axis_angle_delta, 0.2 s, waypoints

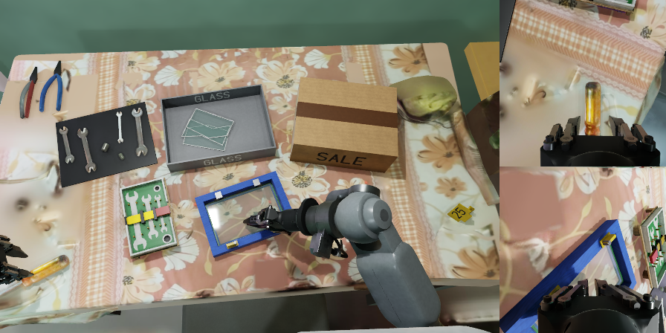R 366 21 19, 18 69 -70, 15 68 72, 13. L 270 498 88, 0 -11 -99, -88 -47 5, 46. Camera 117 26 916, 41 -1 -91, -4 -100 0

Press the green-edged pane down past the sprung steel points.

right position: -0.1 -0.3 1.4; rotation: -0.72 0.68 -0.17 1.6; gripper: 3.0
left position: 0.0 0.0 0.0; rotation: 0.30 0.95 0.03 0.2; gripper: 4.6
